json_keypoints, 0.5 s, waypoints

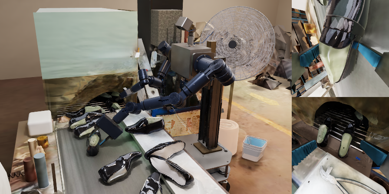R 454 -280 96, 43 -69 -58, -85 -53 0, 92. L 746 202 20, 70 -17 -69, -68 15 -72, 81. Camera 948 1678 836, -32 -88 -34, -94 34 0
{"right": {"points": [402.9, -197.6, 166.1, 501.9, -250.7, 95.9, 406.9, -310.0, 96.1]}, "left": {"points": [661.8, 221.5, 102.6, 712.0, 209.0, -16.8, 780.3, 194.2, 56.1]}}

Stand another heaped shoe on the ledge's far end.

{"right": {"points": [404.2, -199.6, 166.7, 503.5, -253.3, 97.5, 408.3, -311.9, 96.7]}, "left": {"points": [632.1, 228.8, 115.8, 698.7, 212.7, 14.1, 733.2, 205.2, 50.5]}}
